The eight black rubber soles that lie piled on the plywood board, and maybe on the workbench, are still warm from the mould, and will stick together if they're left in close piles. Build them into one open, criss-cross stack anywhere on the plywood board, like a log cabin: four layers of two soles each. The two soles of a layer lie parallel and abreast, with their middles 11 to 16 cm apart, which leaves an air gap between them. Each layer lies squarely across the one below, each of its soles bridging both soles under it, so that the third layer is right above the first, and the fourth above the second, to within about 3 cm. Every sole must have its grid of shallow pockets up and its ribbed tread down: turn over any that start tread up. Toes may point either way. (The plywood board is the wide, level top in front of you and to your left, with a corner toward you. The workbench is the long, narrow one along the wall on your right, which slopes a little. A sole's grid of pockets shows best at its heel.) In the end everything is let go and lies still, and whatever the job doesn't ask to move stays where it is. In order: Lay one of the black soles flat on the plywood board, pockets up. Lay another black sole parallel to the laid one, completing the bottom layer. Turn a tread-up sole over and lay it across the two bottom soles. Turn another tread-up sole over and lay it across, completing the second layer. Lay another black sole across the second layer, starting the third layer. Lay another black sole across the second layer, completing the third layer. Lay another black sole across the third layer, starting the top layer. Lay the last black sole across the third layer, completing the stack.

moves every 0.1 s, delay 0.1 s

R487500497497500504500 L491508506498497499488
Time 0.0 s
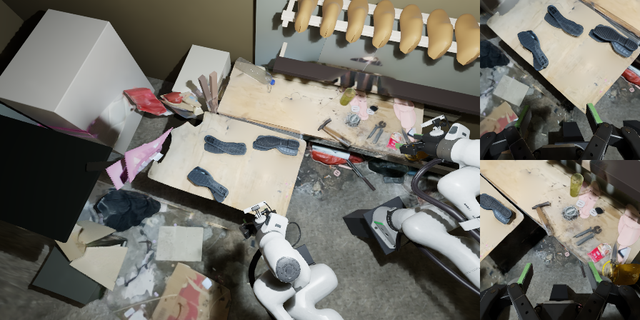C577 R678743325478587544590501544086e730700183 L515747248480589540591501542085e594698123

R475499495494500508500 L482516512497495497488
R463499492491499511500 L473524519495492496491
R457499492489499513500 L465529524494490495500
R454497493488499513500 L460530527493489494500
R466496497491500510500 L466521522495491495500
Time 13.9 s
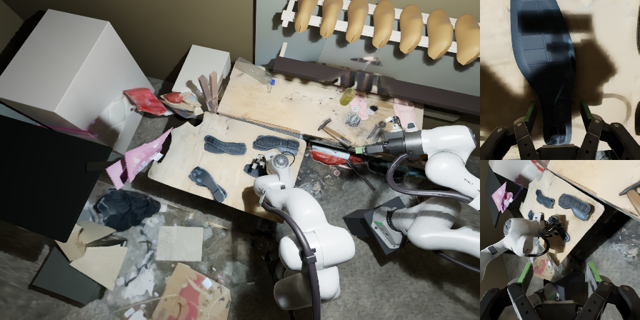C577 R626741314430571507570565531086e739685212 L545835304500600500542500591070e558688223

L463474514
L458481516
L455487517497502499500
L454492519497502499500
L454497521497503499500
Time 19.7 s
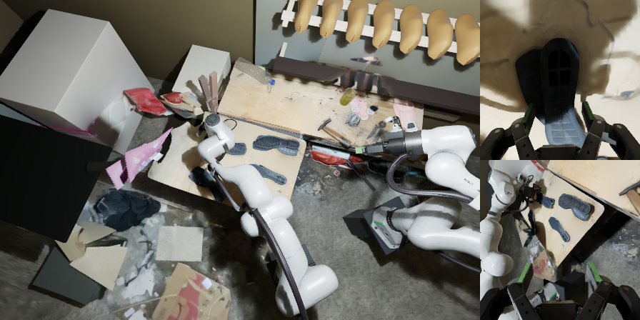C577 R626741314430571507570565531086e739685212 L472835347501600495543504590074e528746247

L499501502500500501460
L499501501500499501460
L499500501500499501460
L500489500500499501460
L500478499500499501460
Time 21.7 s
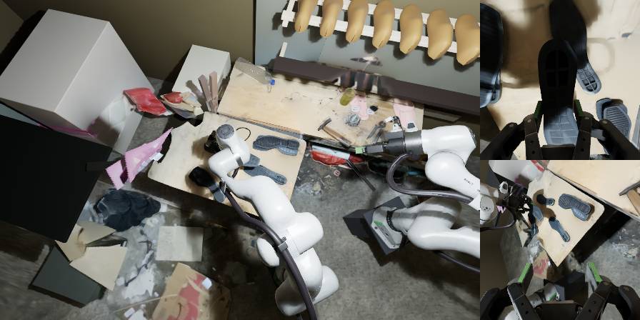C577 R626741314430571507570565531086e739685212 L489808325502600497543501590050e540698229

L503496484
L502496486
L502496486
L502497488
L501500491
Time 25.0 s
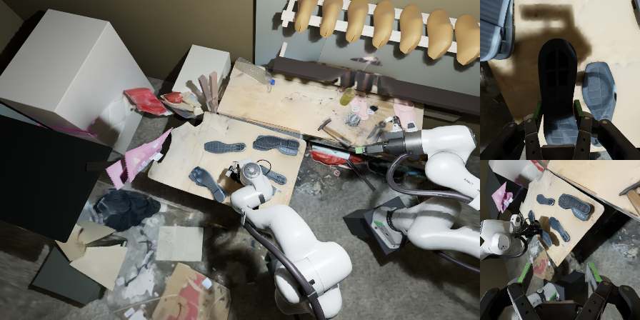C577 R626741314430571508570565531086e739685212 L512820288498600498546503589050e552680208

L524508463501501501490
L523514465
L520514470
L515520476
L510524484
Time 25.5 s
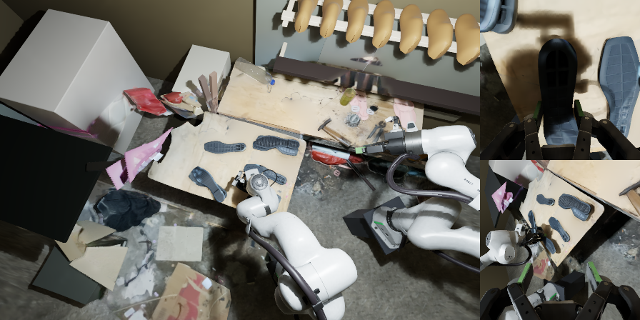C577 R626741314430571508570565531086e739685212 L519826278497600498547503588050e554679205

L506526490
L504528494
L503524496
L502518497
L502511498
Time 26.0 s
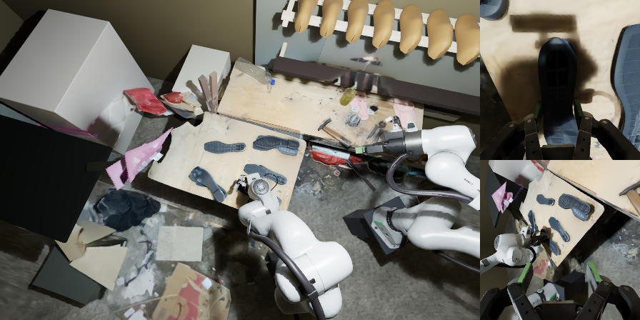C577 R626741314430571508570565532086e739685212 L521835275497600499547502588050e552681209

L502505499
hold
hold
hold
hold
L501500499500500500520
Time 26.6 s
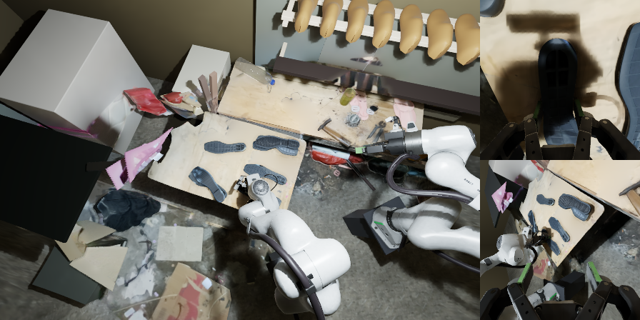C577 R626741314430571508570565532086e739685212 L521837275497600499547502588050e552682211

L501500499500500500520
L502488501500500500520
L503476502500500500513
L511470513500499500508
L518468522500497499500
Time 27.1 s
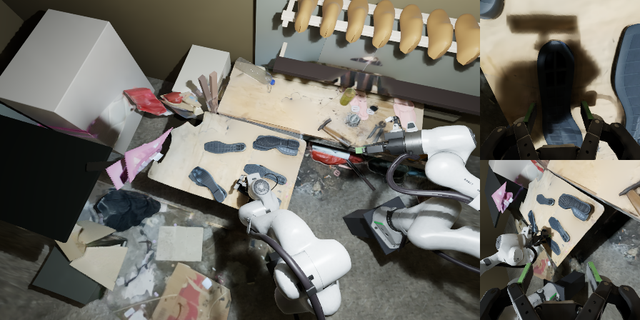C577 R626741314430571508570565532086e739685212 L521835276497600500547502588070e552681210

L523471528499496499500
L526478532499495499500
L526484534498495498500
L526488535498494498500
L525490537497494498500
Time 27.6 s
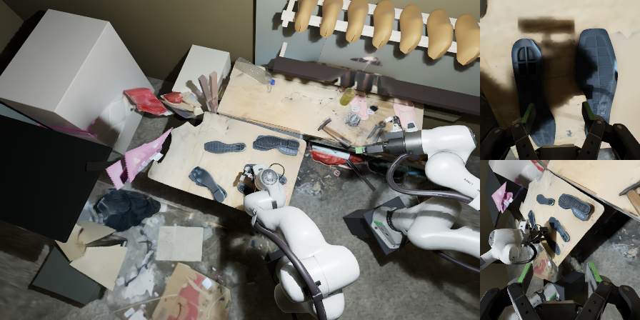C577 R626741314430571508570565532086e739685212 L529826288496600502543500590074e556680208

L525491538497494498500
L525492539497494498500
L524490539498494498500
L524488539498493498500
L523486538497493498500
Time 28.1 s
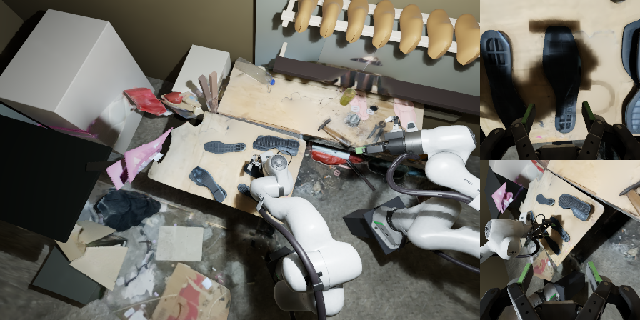C577 R626741314430571508570565532086e739685212 L539820302497600502537499593074e559681212

L526478542497493497500
L529472547497492497500
L532467552498491497500
L534465554498491497500
L533467551498491496500
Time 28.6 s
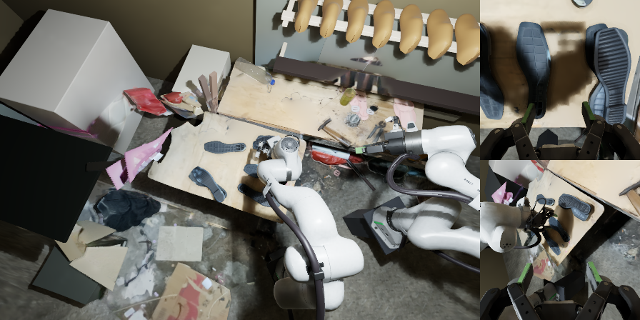C577 R626741314430571508570565532086e739685212 L548810319497600502528499596074e561683216

L531471548497492496500
L521483533497494496500
L512493519497496496500
L506502508497498497500
L503504502497499497500
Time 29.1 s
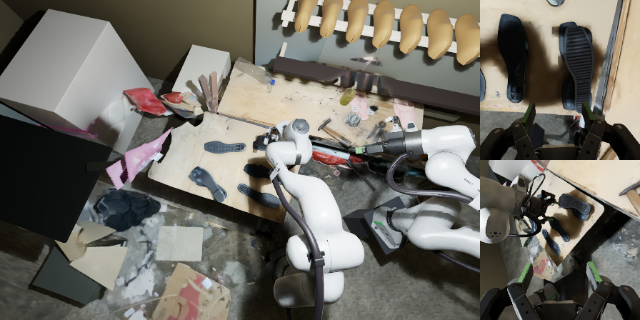C577 R626741314430571508570565532086e739685212 L557800333497600502522498598074e563686221

L503503499497499497500
L503501499497499497500
L502500499498500497500
hold
hold
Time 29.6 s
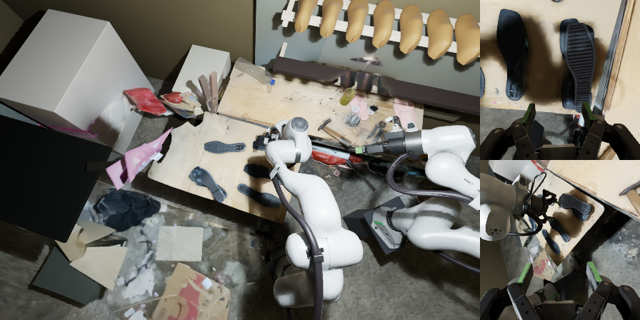C577 R626741314430571508570565532086e739685212 L558801333499600500519500598074e563687223

hold
L498501499
L498500499
hold
hold
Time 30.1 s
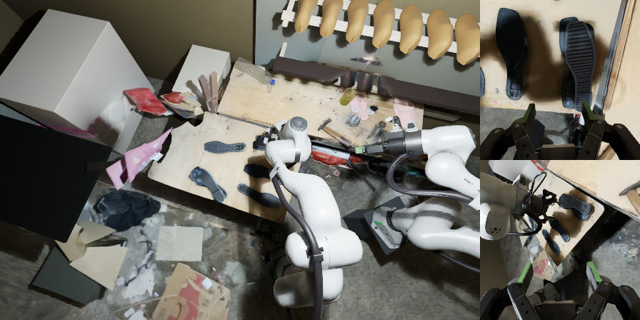C577 R626741314430571508570565532086e739685212 L558801333500600500521500598074e563688223

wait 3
L505508506
L510517512
L517527520501500499500
L523535527
L525537530
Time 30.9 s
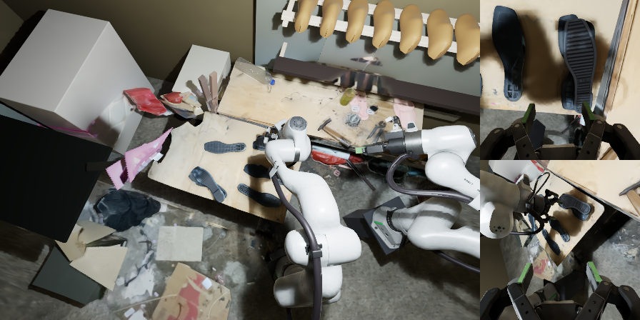C577 R626741314430571508570565532086e739685212 L559805334501600499522501598074e563690226

L526538533502499498500
L526538535502499498500
L525536535502498498500
L522537532502498499500
L520538528502498500500
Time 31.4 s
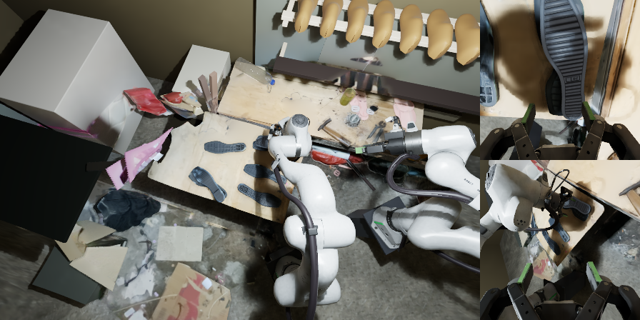C577 R626741314430571508570565532086e739685212 L567818342503600499524501597074e564699235

L515536522503497500500
L511532517503497500500
L507524512502497500500
L506516509502497500500
L505508508502497501500
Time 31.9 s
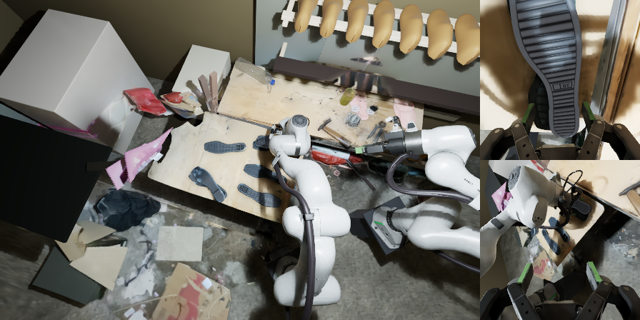C577 R626741314430571508570565532086e739685212 L570830347504600499524500597074e565707242

L505504508502497501500
L505501507502497501500
L505501507502498501500
L505502506502498501500
L505502505502498501500
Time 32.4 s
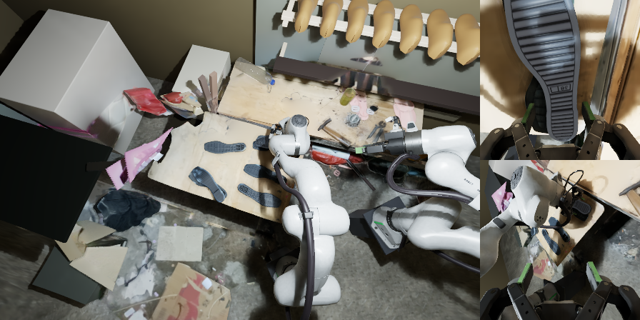C577 R626741314430571508570565532086e739685212 L570831347504600499523500597074e565708243

L504502504502498501460
L502502503501499501460
L500501502501499501460
L498500501500500501460
L496487500500500501460
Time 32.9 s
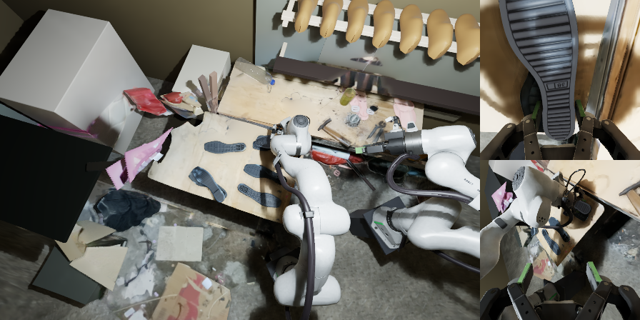C577 R626741314430571508570565532086e739685212 L572831349504600500522499598053e566708243

L496475498500500501460
L491458486500497496460
L486444472499494492490
L482434455497491487490
L486447455496493489490
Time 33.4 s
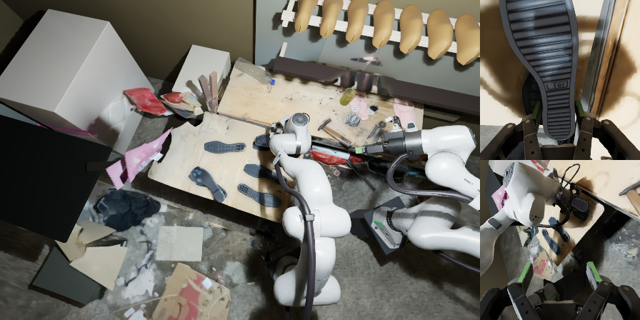C577 R626741314430571508570565531086e739685212 L570823349506600503517496598053e565705240

L487447447496494487490
L490447443497493485490
L491443438497492482490
L488438434497492482490
L492452446498495486490
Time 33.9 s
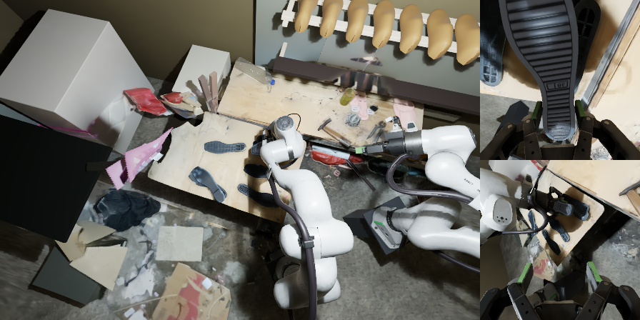C577 R626741314430571508570565531086e739685212 L563806337522598502502498600053e559692228

L493451446499495486490
L497453448499495486490
L497451446499494485490
L498462456500496489490
L501474467501499492490
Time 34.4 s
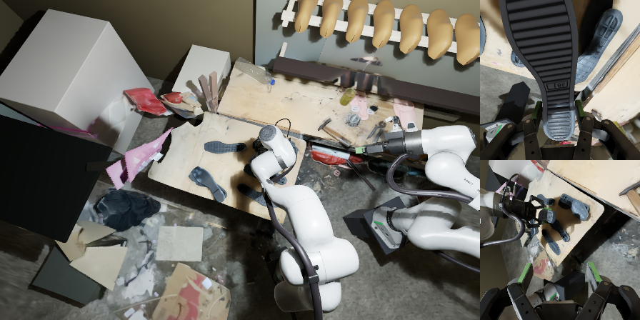C577 R626741314430571508570565531086e739685212 L557790324536593503491501600053e557682214

L506485477501502495490
L509492483500503496490
L509494487500503496490
L508494488501503497490
L506494490501502497490
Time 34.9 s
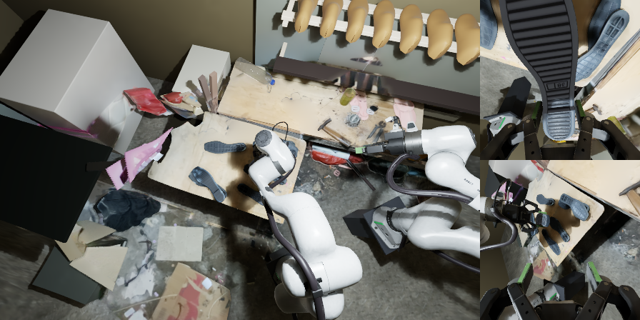C577 R626741314430571508570565531086e739685212 L557786319539592503489501599053e558680208

L503494492
L501495495
L499497498
hold
hold
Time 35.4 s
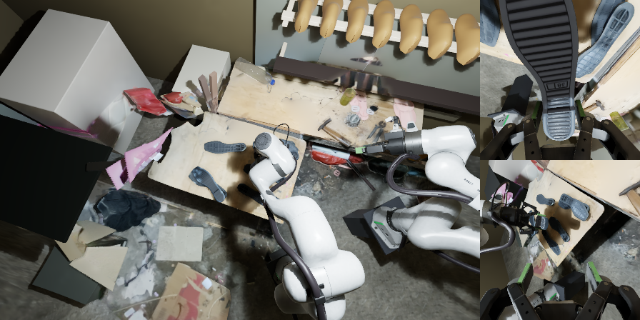C577 R626741314430571508570565531086e739685212 L558784316541591504491500600053e558679206

L500502502
L500502502
L500502502
L500502502
L500502502
L500502502
L500502502
R489508501498500503469 L500502502
R478516501495500506469 L500501502
R466525502492500509471 L499500502
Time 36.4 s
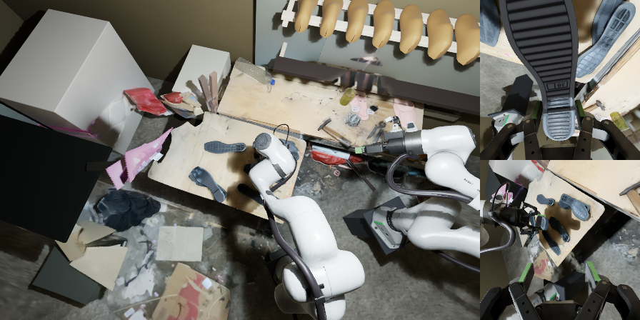C577 R624742314429570507569566530073e739684215 L558785316541591503491501600053e558679206

R460532504491500511481 L499500503
R458536506491500511491 L499499503
R468529507494500508500 L499499503
R469528508494500508500 L499499503
R467525509494500509500 L499499502
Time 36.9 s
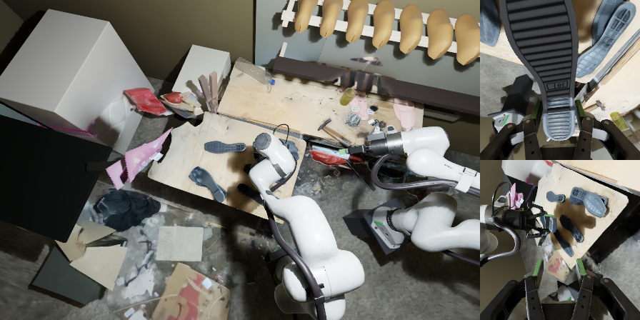C577 R612752313422562500561576522054e736679229 L558785316541591503491501600053e558679206

R462524510494500512500
R468520511496501509500
R466523512496501508500
R464523513495501509500
R459525513494501511500
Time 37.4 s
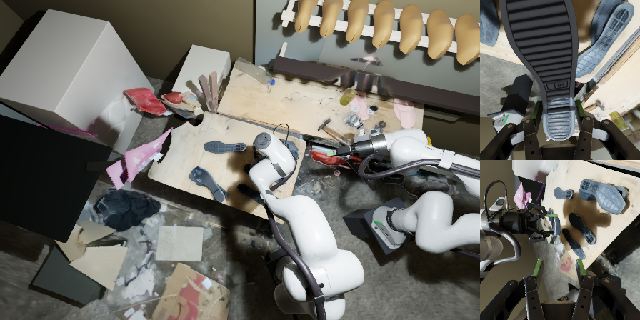C577 R599761314414551495550586512055e726675243 L558785317541591503491500600053e558679206

R466521512496500509500
R464522513496500509500
R461522513495501510500
R456524512494501512500
R464521512496501509500
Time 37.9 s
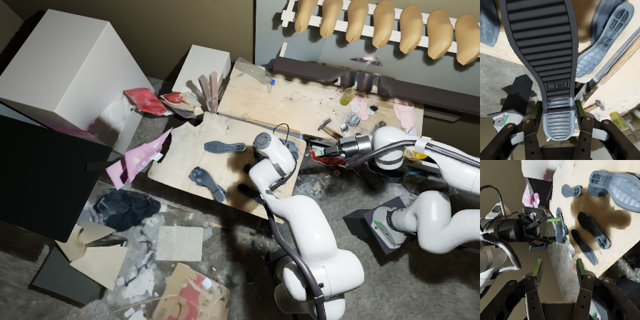C577 R589768314409541491541591504055e711673250 L558785317541591503491500600053e558679206

R462521512499501506500
R458519510501501504500
R452516507501500504500
R461513506502500503500
R461513506
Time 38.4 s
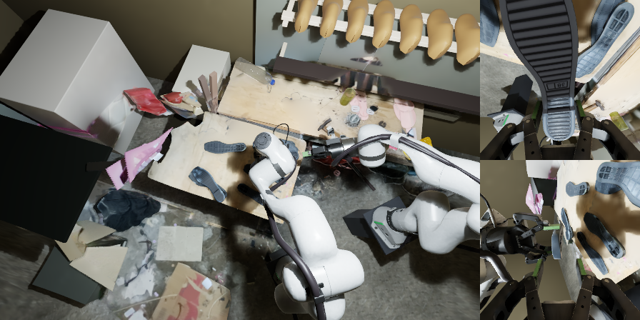C577 R574776315407536490536593500055e691675254 L558785317541591503491500600053e558679206

R462512506
R471507506502501502500
R480504506502501502500
R489501507502501503500
R494497507501501503500
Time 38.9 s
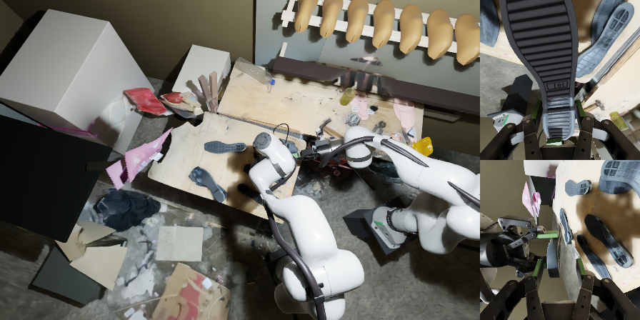C577 R566780314408537490537593501055e681677254 L558785317541591503491500600053e558679206

R496495507501501503460
R496495506501501504460
R497496506501501503460
R499499505501501502460
R500500503501500501468
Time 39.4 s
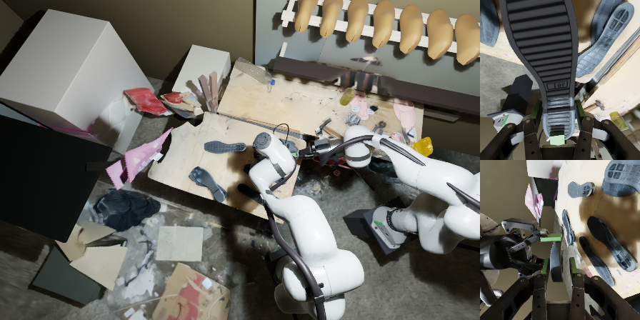C577 R565779316407535491535594501028e679677254 L558785317541591504491500600053e558679206

R500501501500500500477
R501503500500500499483 L500500500500501500523
R501502500500500499484 L500499499500501500523
R501502500499500499484 L494489499500501501523
L487478498500501502516
